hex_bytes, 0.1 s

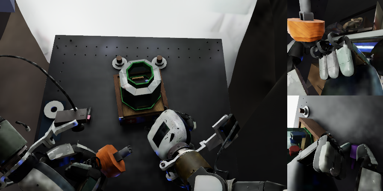R 95 691 230, 0 100 0, 59 0 -81, 12, tips 41 89 64, 42 50 69, 23 74 2, 36 73 -13, 47 71 -29. L -89 563 133, 40 86 32, 49 9 -87, 24, tips 34 -95 76, 32 -43 79, 25 -73 17, 41 -70 5, 56 -67 -8. Camera 701, 0 89 46, 100 0 0

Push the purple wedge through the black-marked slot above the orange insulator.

7CE82B7BC7E979786CFFF800800800800800800800800800800800800800800800800800800800800800FFF800800800800800800800800800800800800800800800
